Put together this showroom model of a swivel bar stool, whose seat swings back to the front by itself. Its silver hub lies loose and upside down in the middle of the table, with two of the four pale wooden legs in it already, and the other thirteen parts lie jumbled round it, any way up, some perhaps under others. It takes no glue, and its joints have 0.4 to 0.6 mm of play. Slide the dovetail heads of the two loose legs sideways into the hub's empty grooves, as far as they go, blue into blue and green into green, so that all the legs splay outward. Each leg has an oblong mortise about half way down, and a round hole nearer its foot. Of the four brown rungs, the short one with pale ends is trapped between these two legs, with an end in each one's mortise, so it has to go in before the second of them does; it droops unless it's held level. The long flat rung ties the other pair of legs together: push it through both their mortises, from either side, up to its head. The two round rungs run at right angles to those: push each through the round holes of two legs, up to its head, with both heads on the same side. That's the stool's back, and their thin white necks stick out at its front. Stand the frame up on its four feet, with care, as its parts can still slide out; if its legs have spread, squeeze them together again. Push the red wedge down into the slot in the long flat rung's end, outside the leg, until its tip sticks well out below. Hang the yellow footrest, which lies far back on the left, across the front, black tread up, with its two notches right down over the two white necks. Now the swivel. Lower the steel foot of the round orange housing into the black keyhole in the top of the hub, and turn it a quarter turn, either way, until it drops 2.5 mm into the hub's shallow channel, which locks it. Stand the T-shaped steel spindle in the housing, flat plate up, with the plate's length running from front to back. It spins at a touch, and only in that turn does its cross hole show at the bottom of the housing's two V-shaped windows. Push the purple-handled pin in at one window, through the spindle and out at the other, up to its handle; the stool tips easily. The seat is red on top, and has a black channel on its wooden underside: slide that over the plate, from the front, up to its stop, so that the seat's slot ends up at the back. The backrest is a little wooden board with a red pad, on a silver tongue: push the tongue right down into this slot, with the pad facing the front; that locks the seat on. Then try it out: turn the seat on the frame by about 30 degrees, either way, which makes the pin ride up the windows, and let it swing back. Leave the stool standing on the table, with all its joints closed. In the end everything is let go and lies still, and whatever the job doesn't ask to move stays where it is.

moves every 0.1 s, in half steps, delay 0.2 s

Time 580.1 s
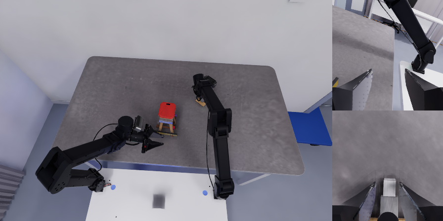C560 R562746414536586536572499431029 L495703323597522491499463407042

R490482492502498498500
R477464487504498496500
R475452485
R477456483
R493478486
R502494492
R504498496
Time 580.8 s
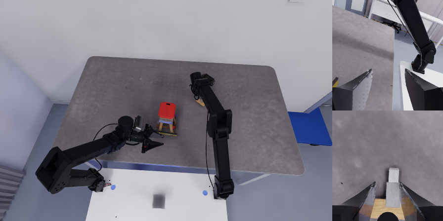C560 R557737412536585539573500432029 L495703323597522491499463407042

R504498498
R504498498
R504498498
hold
hold
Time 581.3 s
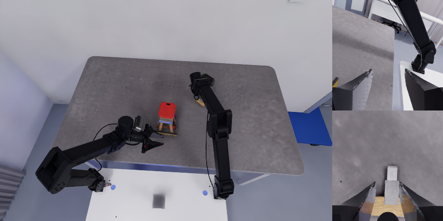C560 R557737411537585538573499432029 L495703323597522491499463407042

hold
hold
R479490481494500506540 L496498502512496497494
R458480460489500513540 L494496506522492497494
R448476454487500517537 L494494508526490497500
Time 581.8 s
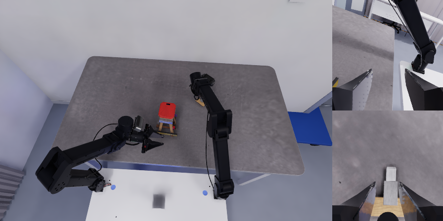C560 R558737410537585537572499431043 L495703324597522491500464407040

R460500466487500517519 L490492510532486495500
R481530475487504517508 L486492511538484494500
R495530484490504510500 L485486513542482494500
R498518492494502504500 L485486513542480494500
R496510498 L483484513540480494500
